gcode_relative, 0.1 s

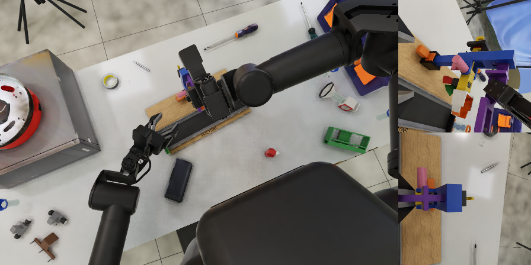R 414 -36 208, 49 7 -87, 14 -99 0, 8. L 371 82 128, 56 -72 -41, -78 -62 1, 59. Camera 158 49 893, 18 -7 -98, -36 -93 0

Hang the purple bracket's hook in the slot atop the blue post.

T1 G91 G1 X0.0 Y0.0 Z0.4 A0.0 B0.0 C0.0 S0.0
T2 G91 G1 X0.0 Y0.0 Z0.0 A0.0 B0.0 C0.0 S60.0
